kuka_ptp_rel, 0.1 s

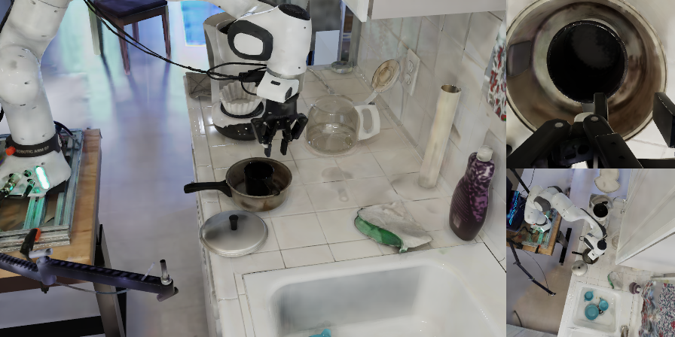R joints 10 31 -39 -94 17 114 48, 602 -251 125, -10 -2 -99, 98 18 -10, 35. Camera 351 -1324 870, 14 80 -59, 98 -18 0

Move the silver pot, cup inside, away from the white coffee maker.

PTP_REL {A1 -0.39, A2 0.85, A3 0.04, A4 1.50, A5 0.29, A6 -1.22, A7 0.64}
GRIP(34.2)
